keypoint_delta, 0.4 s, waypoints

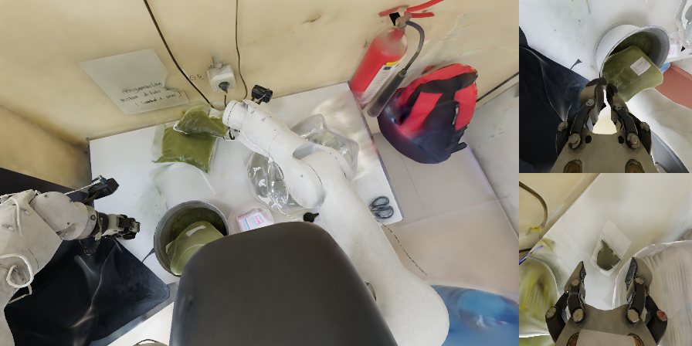R 1 893 448, 20 90 39, 91 -2 -42, 75. L -346 729 48, 32 95 -2, 93 -31 22, 0. Camera 951, 0 96 27, 100 0 0

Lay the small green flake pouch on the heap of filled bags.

R501525499495501502504500498 L500500500500500500500500500
